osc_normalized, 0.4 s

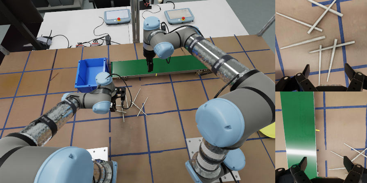R 567 -59 219, 0 0 -100, -100 1 0, 88. L 384 181 78, -2 -6 -100, -99 12 1, 87. Camera 9 54 946, 46 -3 -89, -10 -100 -2

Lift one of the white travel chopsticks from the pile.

[0.000, 0.000, 0.000, 0.000, 0.000, 0.000, -1.00, -0.056, -0.016, -0.055, -0.007, -0.005, -0.108, -0.99]
